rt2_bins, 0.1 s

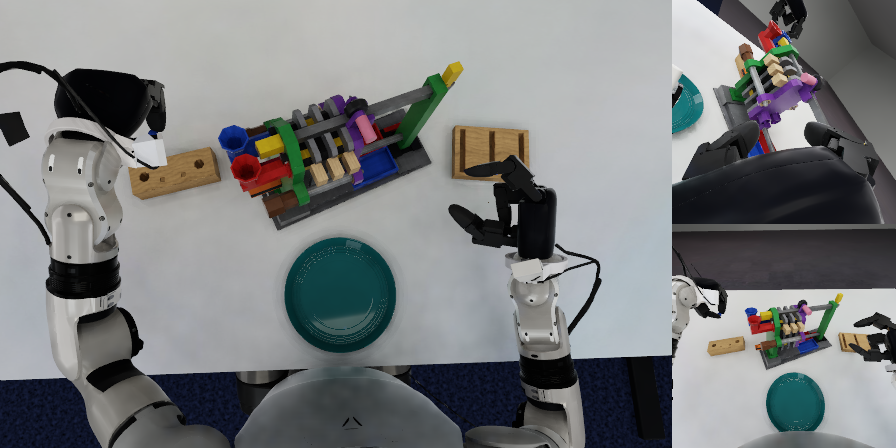R 298 -157 183, 45 87 -20, 71 -21 68, 44, tips -14 54 126, -15 107 124, -48 41 56. L 379 238 190, 7 -1 -100, 96 -28 7, 9, tips 6 68 121, 8 85 127, 47 35 55. Camera 155 15 692, 20 -1 -98, -3 -100 1

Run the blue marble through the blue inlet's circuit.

0 128 128 128 128 128 128 120 128 128 128 128 128 128 128 128 128 127 117 140 132 130 119 255 128 128 128 128 128 128 128 128 128
